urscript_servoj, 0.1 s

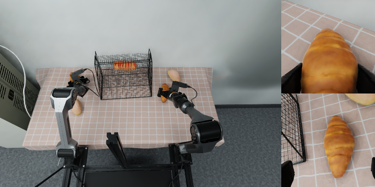R joints 8 81 -35 -7 7 27, 343 -243 111, 65 9 -76, -13 -97 -23, 99. L joints -2 129 -66 -53 -35 29, 515 378 20, 73 44 -52, 51 -86 -2, 63. Camera -172 -42 1003, 50 -3 -87, -3 -100 2
servoj([0.1403, 1.4167, -0.6124, -0.1233, 0.1244, 0.4795]) # right
rq_move(2) # right
servoj([-0.0362, 2.2441, -1.1457, -0.9315, -0.6182, 0.5010]) # left
rq_move(94) # left

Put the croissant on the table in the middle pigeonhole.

servoj([0.1187, 1.4285, -0.4537, -0.0282, -0.1847, 0.2938]) # right
rq_move(1) # right
servoj([-0.0331, 2.2036, -1.1327, -0.9595, -0.5943, 0.5330]) # left
rq_move(199) # left
